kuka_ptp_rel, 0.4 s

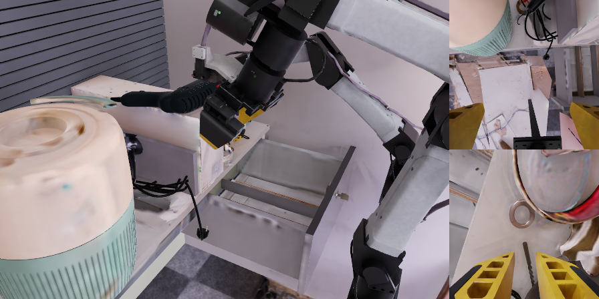R joints 0 143 122 -63 -5 -118, 509 -194 20, 11 10 -99, 87 47 15, 22. L joints 12 77 97 -84 7 13, 272 249 314, 46 -1 -89, -3 -100 0, 94. Camera 16 721 591, 42 -75 -51, -87 -49 0

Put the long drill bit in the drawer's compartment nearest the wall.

R: PTP_REL {A1 0.15, A2 1.03, A3 -0.64, A4 1.67, A5 0.02, A6 0.14}
R: GRIP(21.0)
